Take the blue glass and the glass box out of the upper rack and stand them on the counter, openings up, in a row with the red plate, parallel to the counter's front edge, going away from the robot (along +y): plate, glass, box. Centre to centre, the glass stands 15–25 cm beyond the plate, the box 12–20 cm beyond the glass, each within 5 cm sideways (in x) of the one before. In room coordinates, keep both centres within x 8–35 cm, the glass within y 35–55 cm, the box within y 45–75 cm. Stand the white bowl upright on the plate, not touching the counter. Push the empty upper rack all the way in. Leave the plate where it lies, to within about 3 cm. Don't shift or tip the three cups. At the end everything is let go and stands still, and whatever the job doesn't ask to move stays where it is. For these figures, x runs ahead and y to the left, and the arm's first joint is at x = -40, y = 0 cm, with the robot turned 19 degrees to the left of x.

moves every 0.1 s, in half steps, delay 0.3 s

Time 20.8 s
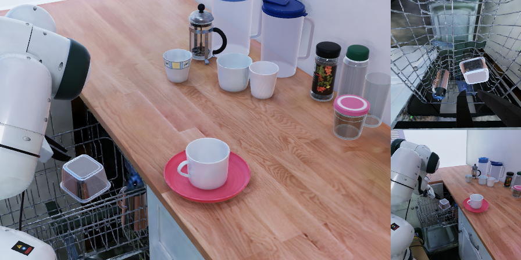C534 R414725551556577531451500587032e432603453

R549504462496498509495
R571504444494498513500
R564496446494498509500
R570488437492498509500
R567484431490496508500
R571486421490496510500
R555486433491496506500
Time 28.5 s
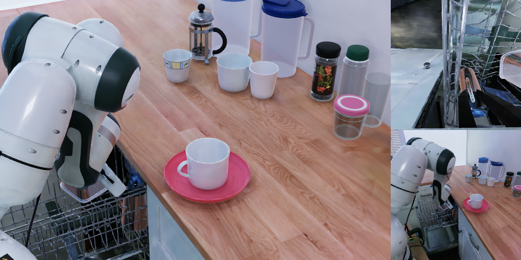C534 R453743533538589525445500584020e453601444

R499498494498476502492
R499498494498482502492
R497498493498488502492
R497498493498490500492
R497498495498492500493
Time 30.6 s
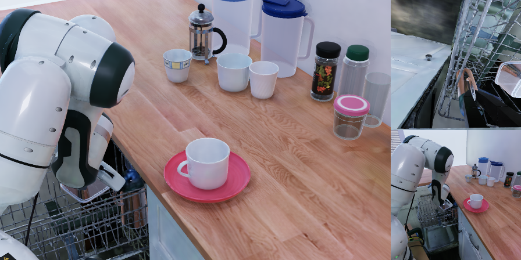C534 R449740533541586530431509571009e450599443

R492476499499510473493
R494474499501512474493
R492474501503512474493
R490474500502512476493
R490474500504510476493
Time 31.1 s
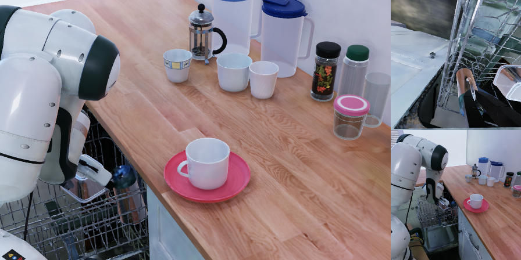C534 R445738533552581529431519570009e444598445

R491468496506510477493
R491464494510510477493
R490458490514508478493
R488452486516506478493
R485442481520504481493
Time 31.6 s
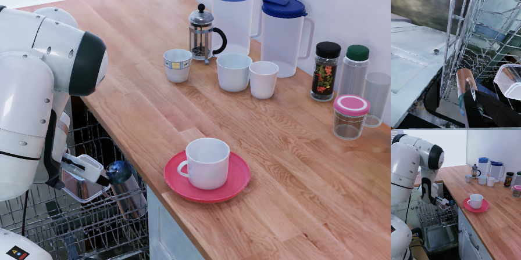C534 R442734532562573529435527571009e439597446

R484436477523502484493
R482430474527500486492
R481426470527500486493
R473422467529500483493
R462420465532500479493
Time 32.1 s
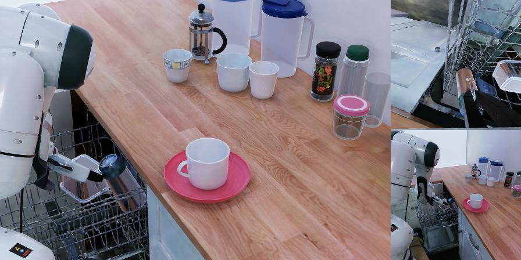C534 R439729530567566534437526573009e434594445

R452418461534498478492
R450418461537498476492
R468434474527500483492
R486448489521500487493
R501460504514502492493
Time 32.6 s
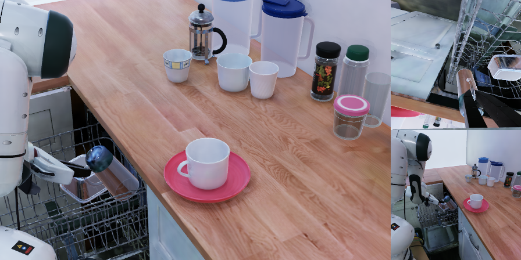C534 R432719524571554544438520576009e429588439

R510468510512504492493
R510472512511504494493
R508474510511504494493
R502478511509502495493
R499484508505500497493
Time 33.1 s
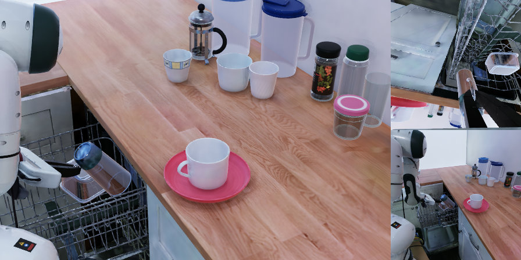C534 R429714520573548549438518576009e425585436

R495490507
R495496505
R495500503
hold
hold
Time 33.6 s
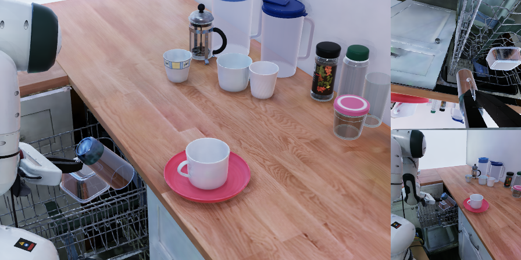C534 R430711521575545549439516578009e424585435

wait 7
R500504500
R500504500
R500504500
R500504500
R500504500
R484464489496504513493
R465426478491508527493
R453386467487512538493
R452350461488514543493
R476332465489510541493
R500334465489506539493
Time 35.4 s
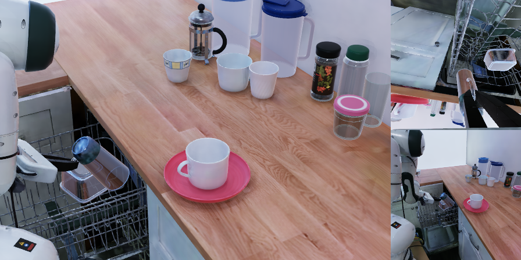C534 R426709521573551546440514579009e424582431

R533344473487502536493
R556352482488502534493
R569362490488500534493
R571370499490500535493
R577390512492500531493
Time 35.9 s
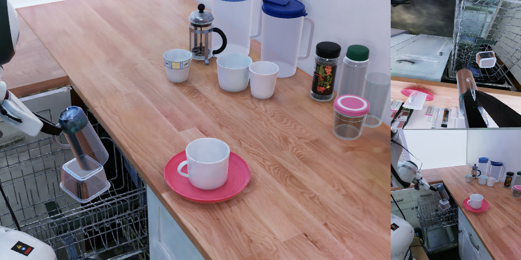C534 R422681518560573534442509581009e419571404

R583406525495500528493
R583438533496498522493
R585462536497500518493
R583476537500500514493
R582490543500500514493
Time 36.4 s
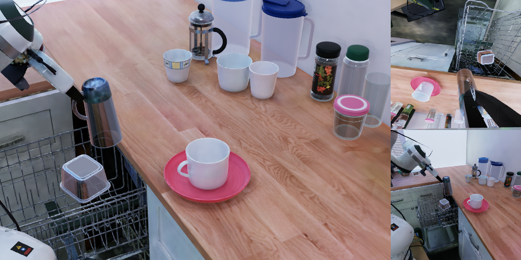C534 R437661519546584527441507581009e418569390

R583496549501500514493
R586498554502500513493
R561496547504500511493
R563496548504500511493
R567494548504500511493
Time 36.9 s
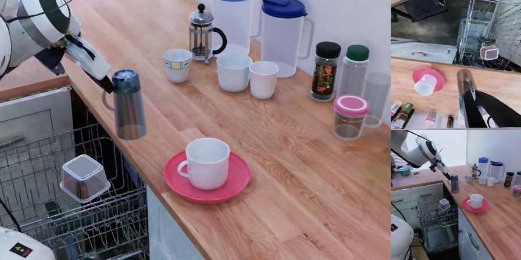C534 R454658522543587523441507580009e422569393

R576494550504500511493
R563492544506500511493
R557502543506500511493
R548508539506498509493
R542510538506498509493
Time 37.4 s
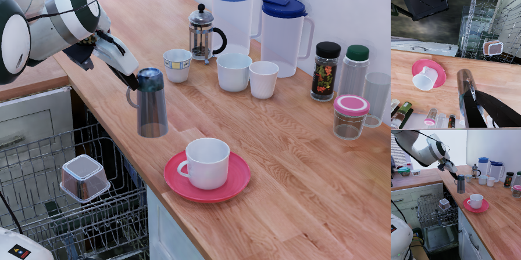C534 R467659527540589521441507581009e426570400

R533506532506500509493
R523508529507500507493
R514510525507500507493
R508510522507500505493
R509510520507500505493
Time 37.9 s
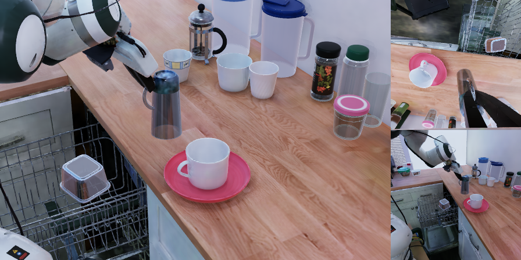C534 R475662530538590521441507580009e429571405

R509508520507500505493
R511508518509500504493
R511508516509500504493
R512504514509502504493
R512500512508502503493
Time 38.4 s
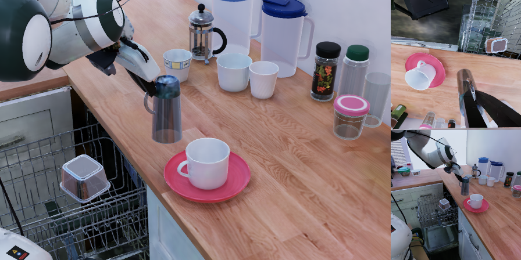C534 R475666531537591520440507580009e430572407

R510496510508502501493
R510492510508502501493
R510490510508502501493
R510490510508502501493
R508492510508502501493
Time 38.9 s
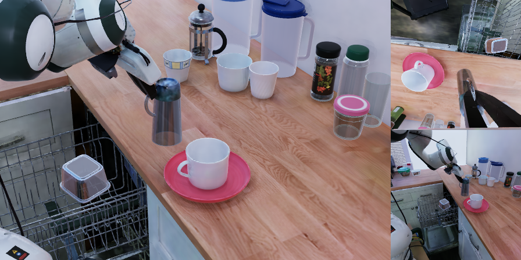C534 R475668532537591520440506580009e431572408

R505494505506502501493
R502496502
hold
hold
hold
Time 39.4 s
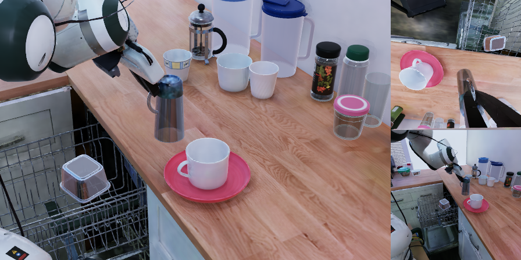C534 R477667533536590523440503580009e431572408

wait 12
R498506498
R498512498
R498512498
R500516500
R502516500
R504516503
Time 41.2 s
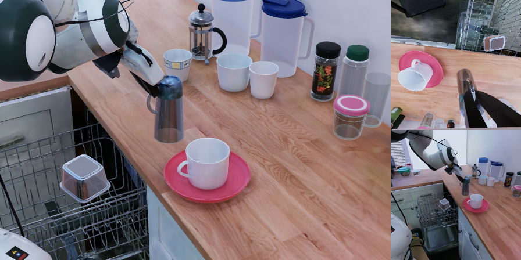C534 R477667533536590524441503580009e431572408

R504520501
R504526501
R506528501
R506534499
R500500500500500500492
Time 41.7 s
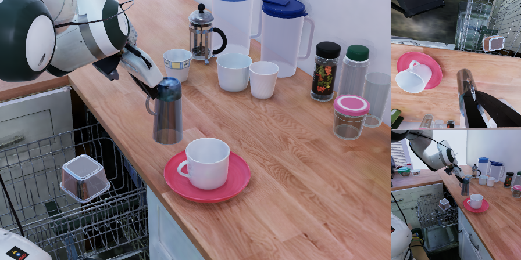C534 R476668533536590524441501581009e431572408

hold
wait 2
R500500500500500500519
R500500500500500500519
R500500500500500500513
hold
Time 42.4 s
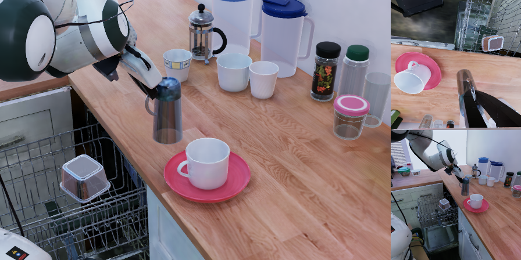C534 R476669534535590525441501581011e431572408

R500506498
R500506498
R500506498
R500506498
R500504500
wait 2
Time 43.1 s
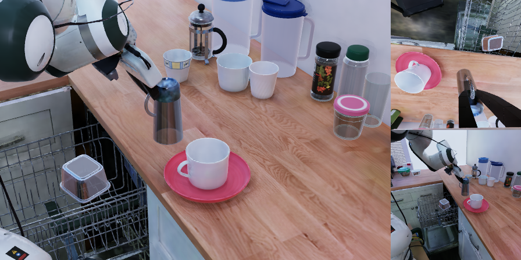C534 R476668534535590525441500581026e431572408

hold
R496488497511500484540
R493476495524502466540
R493486493533502451536
R488496486530500459517
R491510482530498459506
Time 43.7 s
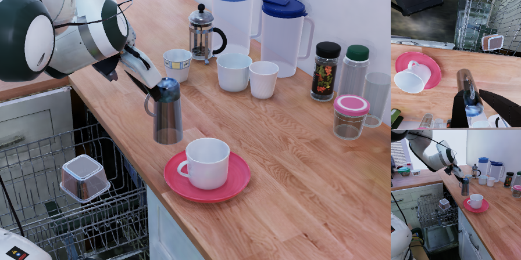C534 R476668534539588527441501581051e431572408

R498506487524498466500
R502512490530498459500
R503506496525498464500
R503514496533500453500
R502522502541502442500
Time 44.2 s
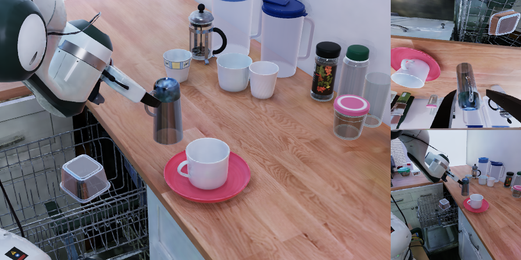C534 R474670533560568542442501582078e429571406

R497532508548500433500
R487542514551498430500
R480544521553496428500
R479532525537494450500
R481524529523492474500
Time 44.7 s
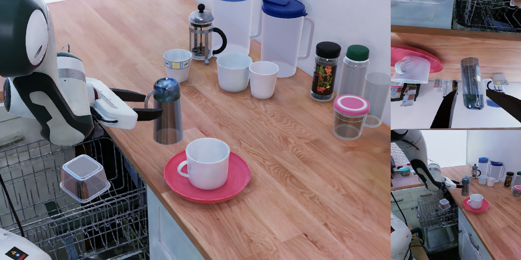C534 R476674529579533551445502584078e428573411

R486504532512492488500
R494480532509492494500
R495472530509492494500
R493476525507492495500
R495484517505494497500
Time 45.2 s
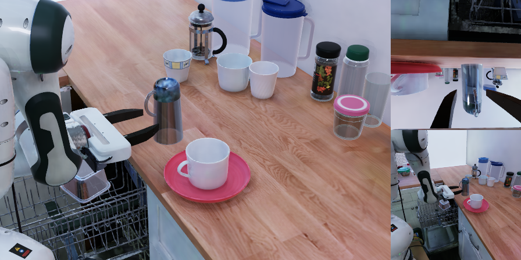C534 R474682529584504554446501584078e431580427

R496492509
R499496504
hold
hold
hold
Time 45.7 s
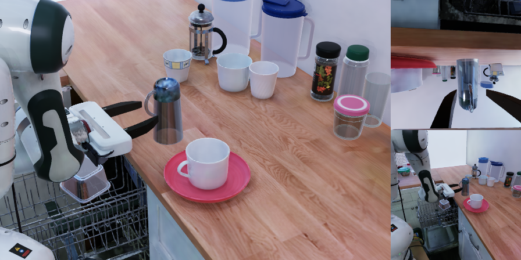C534 R473679532582501557443500582078e431580427

hold
R517500509
R533500520
R546502528
R547506533
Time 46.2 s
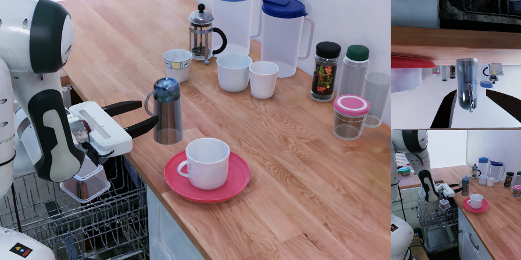C534 R473678533582501557443500582078e431580428

R543514532497502504500
R530520526
R526524523
R522526522
R524524523
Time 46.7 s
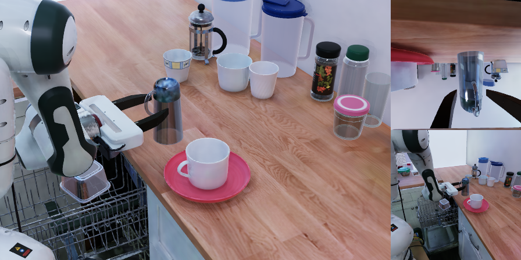C534 R479675536582498557443499582078e433580428

R526524523
R527522521
R527522521
R523522518
R518522515
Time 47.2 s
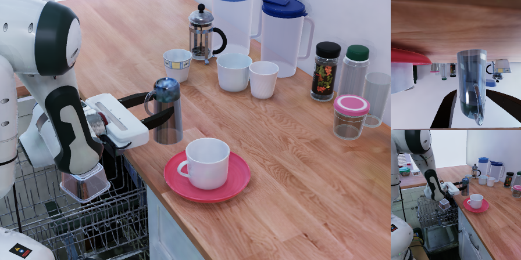C534 R482676538582498556443499582078e434581429

R512522512
R508522512
R508522512
R508518510
R507514507
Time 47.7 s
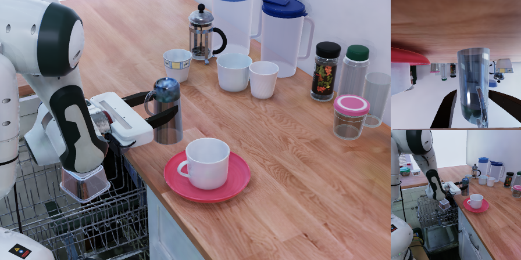C534 R484676539583498556444499583078e435582430

R501508504
R496502501
R494498501
R496496499
R498496498
